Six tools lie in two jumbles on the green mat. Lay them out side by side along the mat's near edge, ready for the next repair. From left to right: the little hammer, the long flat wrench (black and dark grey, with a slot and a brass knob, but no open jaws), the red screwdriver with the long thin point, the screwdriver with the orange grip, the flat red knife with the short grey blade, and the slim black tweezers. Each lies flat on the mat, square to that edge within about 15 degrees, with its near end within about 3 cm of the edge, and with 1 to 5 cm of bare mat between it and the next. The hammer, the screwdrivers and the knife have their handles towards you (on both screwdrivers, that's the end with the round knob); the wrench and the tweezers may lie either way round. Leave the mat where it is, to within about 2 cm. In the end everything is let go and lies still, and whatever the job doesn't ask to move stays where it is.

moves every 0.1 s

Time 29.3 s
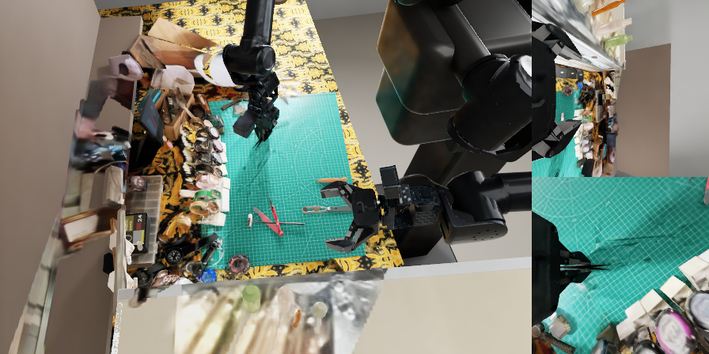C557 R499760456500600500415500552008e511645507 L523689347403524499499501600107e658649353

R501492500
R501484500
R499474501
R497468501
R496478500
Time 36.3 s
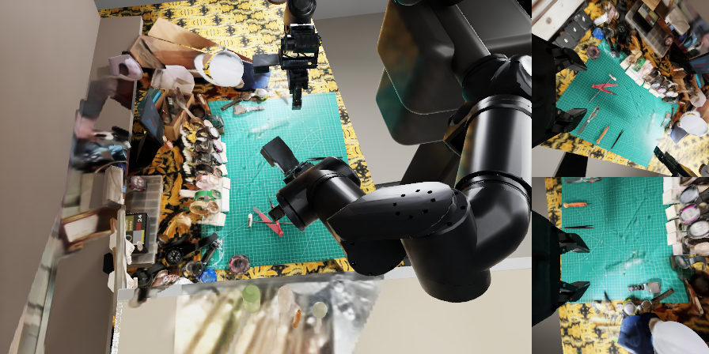C557 R523734469500600500494500600060e541633538 L512716370483593531580494560076e546607298

L491528518490511494500
L491529518490511495500
L492529517490511496500
L493529517490511496500
L494529518490511496500
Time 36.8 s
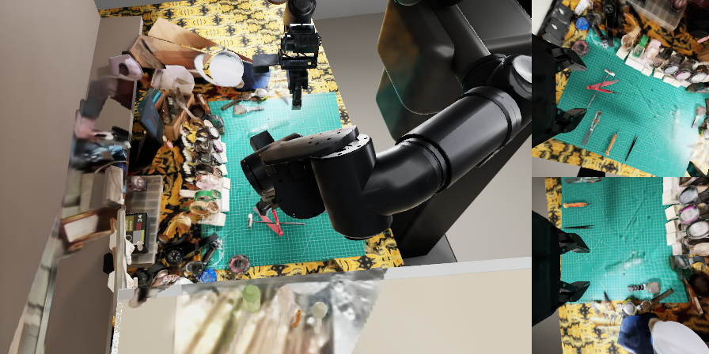C557 R523734469500600500494500600060e541633538 L507730378495599516590497545076e526611319

L497518512495507498500
L498516510496506498500
L496518508494507498500
L497519511494508499500
L499511507496504500500e496515511
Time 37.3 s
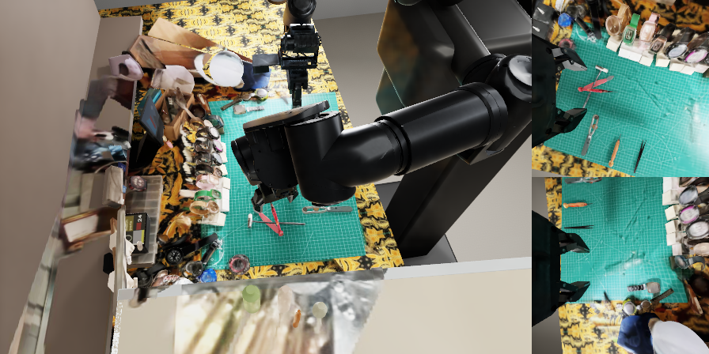C557 R523734469500600500494500600060e541633538 L505738383499600508594499534076e519616333

L500509505497503499500e498516506
L499509506498503499500
L499510506498503500500
L500508505498503500500
L500507504497503499500
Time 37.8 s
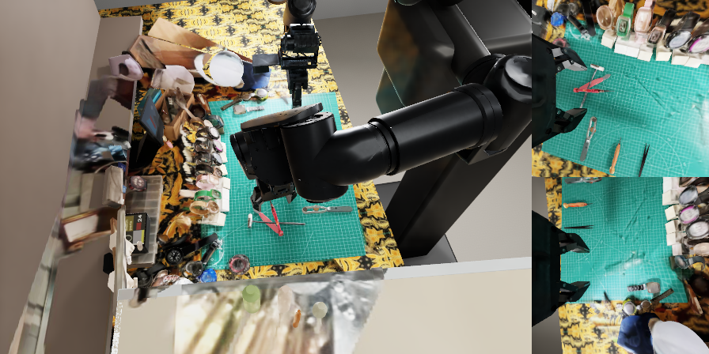C557 R523734469500600500494500600060e541633538 L505742385500600503596500529076e518622337

L500507503497503499500e501516503
L500508504498503500500e502519500
L502507506500501499500
L501504503
hold
